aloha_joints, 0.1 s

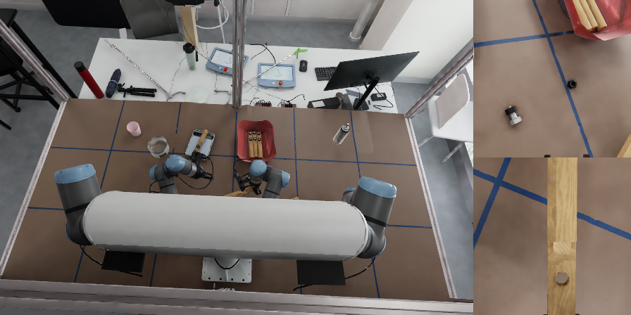R joints 26 -59 108 -98 108 -40, 355 -126 106, 0 -1 -100, 93 38 0, 26. L joints -31 -110 -112 -120 -111 -60, 383 126 174, 13 -45 -88, -34 -86 39, 34. Camera -155 -25 1609, 42 0 -91, 4 -100 2
[-0.547, -1.912, -1.962, -2.089, -1.941, -1.039, 0.39, 0.458, -1.028, 1.881, -1.706, 1.882, -0.706, 0.30]

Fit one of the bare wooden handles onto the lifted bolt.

[-0.512, -2.159, -1.777, -1.573, -1.921, -1.286, 0.39, 0.428, -1.066, 1.750, -1.520, 1.864, -0.626, 0.00]
